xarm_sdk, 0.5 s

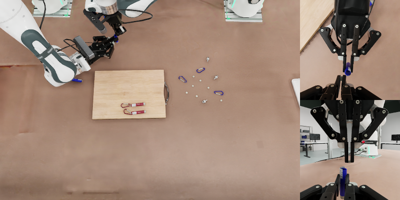R 256 -147 86, -63 77 1, 77 63 -1, 13. L 254 -127 133, -2 3 -100, -77 -64 0, 7. Camera 872 23 1030, -32 0 -95, -1 100 0
right.set_servo_cartesian([255.6, -146.5, 86.3, -54.2, -89.4, 3.5])
right.set_gripper_position(123)
left.set_servo_cartesian([254.1, -127.0, 132.8, -179.8, 2.2, -49.9])
left.set_gripper_position(69)

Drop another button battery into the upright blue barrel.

right.set_servo_cartesian([255.6, -146.4, 86.3, -51.3, -89.4, 0.6])
right.set_gripper_position(0)
left.set_servo_cartesian([250.0, -136.6, 135.0, -180.1, 2.5, -50.4])
left.set_gripper_position(0)
